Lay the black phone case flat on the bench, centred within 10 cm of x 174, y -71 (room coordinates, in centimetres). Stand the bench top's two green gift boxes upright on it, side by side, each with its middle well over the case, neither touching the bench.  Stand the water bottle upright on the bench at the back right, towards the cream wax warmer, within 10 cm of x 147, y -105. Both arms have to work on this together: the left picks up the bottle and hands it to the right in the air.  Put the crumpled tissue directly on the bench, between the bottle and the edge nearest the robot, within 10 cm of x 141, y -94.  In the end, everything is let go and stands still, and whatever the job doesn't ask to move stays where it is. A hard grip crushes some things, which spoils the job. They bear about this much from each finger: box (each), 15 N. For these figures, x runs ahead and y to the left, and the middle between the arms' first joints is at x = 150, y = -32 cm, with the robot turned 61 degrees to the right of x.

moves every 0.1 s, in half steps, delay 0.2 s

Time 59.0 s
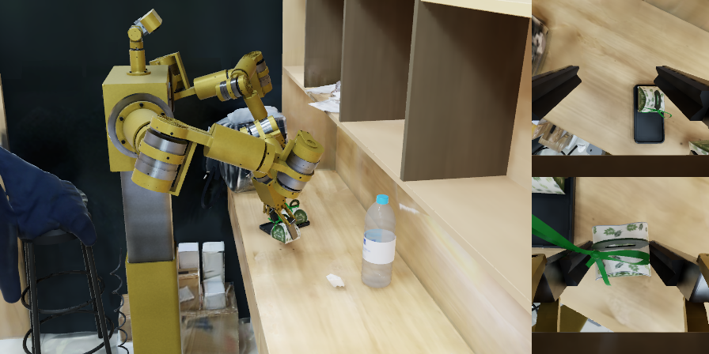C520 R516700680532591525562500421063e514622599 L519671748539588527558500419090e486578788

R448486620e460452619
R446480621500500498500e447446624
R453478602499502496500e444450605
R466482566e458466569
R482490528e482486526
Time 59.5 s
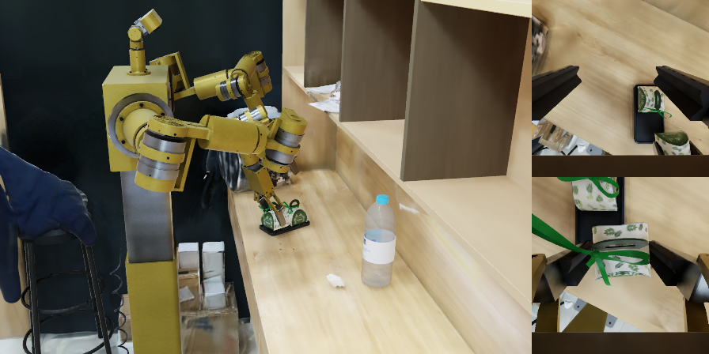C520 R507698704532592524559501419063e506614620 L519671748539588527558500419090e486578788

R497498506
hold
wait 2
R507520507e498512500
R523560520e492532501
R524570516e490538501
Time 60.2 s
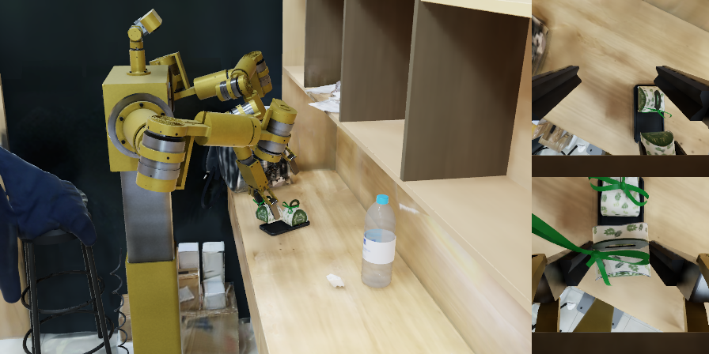C520 R504697710533591524559500419063e501610628 L519671748539588527558500419090e486578788

R508538503e494520499
R498512500
hold
hold
hold
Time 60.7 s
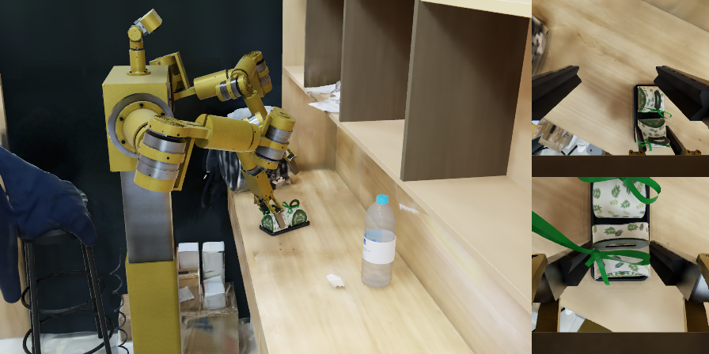C520 R508706713533591524559500419063e500615628 L519671748539588527558500419090e486578788

R500500500500500500522
R500500500500500500522
R500500500500500500516
hold
hold
hold
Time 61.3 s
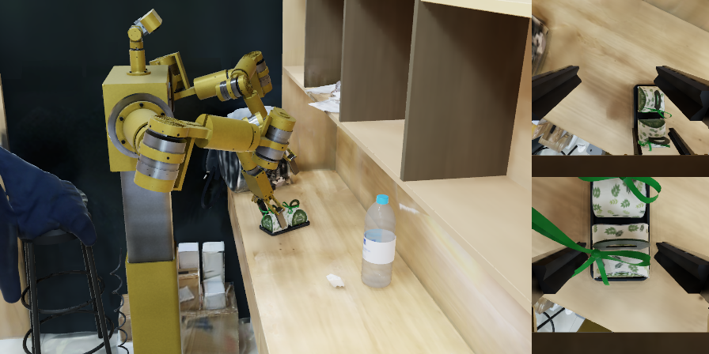C520 R508706713533591524559500419084e500614628 L519671748539588527558500419090e486578788

hold
R495482495500500500507
R487464490500500500507
R480440487502500500505
R472422482
R467418479
R457420473
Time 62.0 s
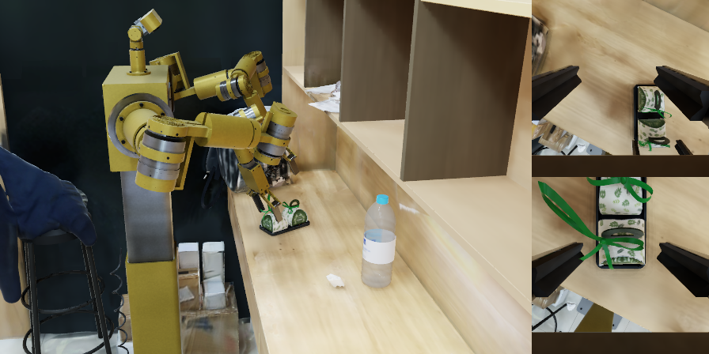C520 R503697710532592524559501419089e501611627 L519671748539588527558500419090e486578788

R454428471
R451432473
R461448478
R472462486e493488509
R487482494e495500505
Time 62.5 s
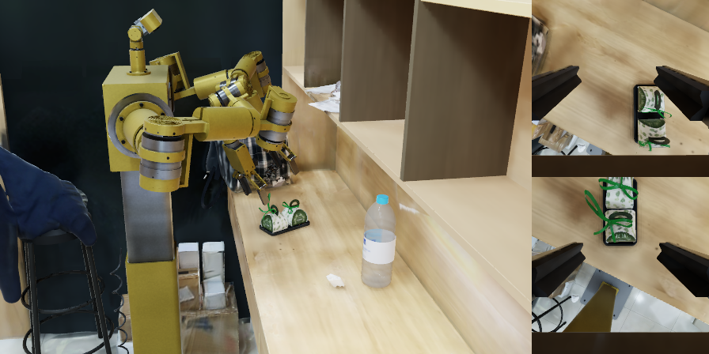C520 R491678701533591524559501419089e502601628 L519671748539588527558500419090e486578788

R494494501
hold
hold
hold
hold
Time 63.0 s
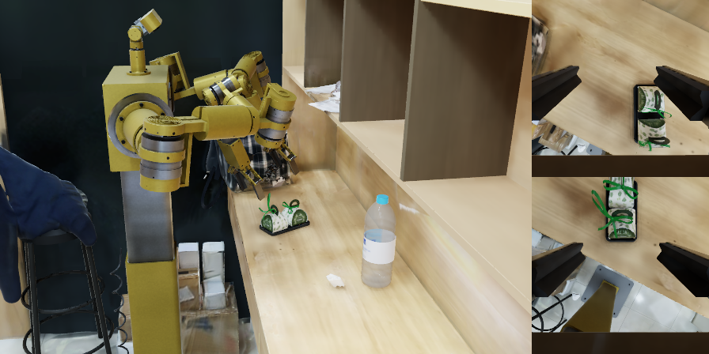C520 R489676701533591525559501420089e502600629 L519671748539588527558500419090e486578788

hold
hold
hold
hold
hold
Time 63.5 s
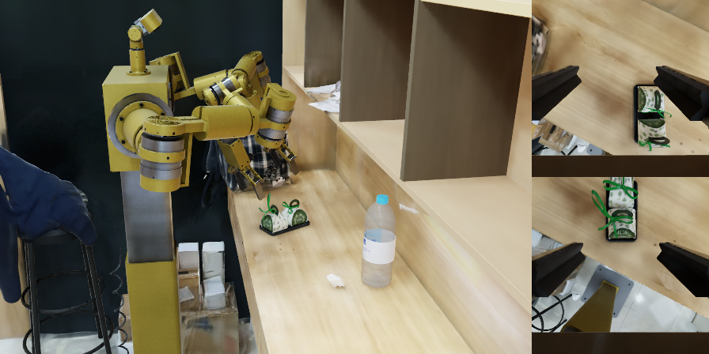C520 R489676701533591525559501420089e502600629 L519671748539588527558500419090e486578788

hold
hold
hold
hold
hold
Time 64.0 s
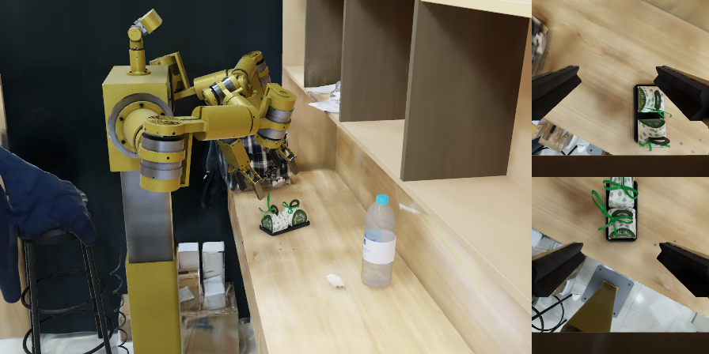C520 R489676701533591525559501420089e502600629 L519671748539588527558500419090e486578788

done
